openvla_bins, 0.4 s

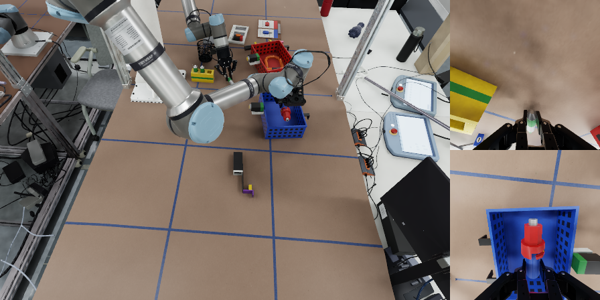R 278 -211 1254, -2 40 92, -100 3 -3, 30. L 21 -403 1498, 22 88 42, 90 -35 26, 22. Camera 1014, 1 -58 -82

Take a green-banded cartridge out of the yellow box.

128 128 128 128 128 128 0 128 128 127 128 128 128 1
